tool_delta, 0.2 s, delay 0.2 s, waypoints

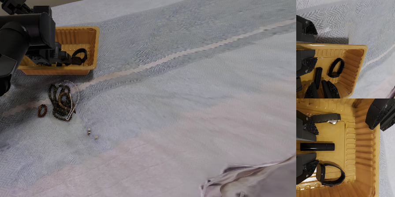R -314 754 843, -2 82 58, 100 0 4, 25. L -373 708 978, 71 69 -14, 5 -26 -96, 14. Camera 818, 0 75 67, 100 0 0

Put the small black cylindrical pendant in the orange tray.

R500500493499500501501 L500500500500500500531
